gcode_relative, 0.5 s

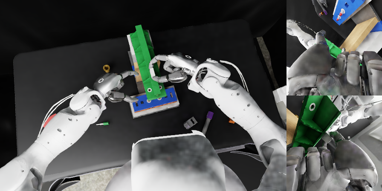R 462 -22 273, -11 86 -50, -99 -13 0, 28, tips -43 -78 196, -41 -116 196, -22 -78 94, -2 -80 88, 17 -86 79. L 439 55 181, -9 -72 -69, 99 -13 0, 89, tips -64 47 191, -66 153 191, -27 82 91, -7 83 86, 12 89 76. Camera 188 52 1101, 23 -3 -97, -13 -99 0

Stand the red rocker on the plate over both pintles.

T1 G91 G1 X0.0 Y0.0 Z0.0 A0.0 B0.0 C0.0 S18.6
T2 G91 G1 X13.0 Y7.8 Z22.5 A-13.4 B13.1 C9.0 S90.8
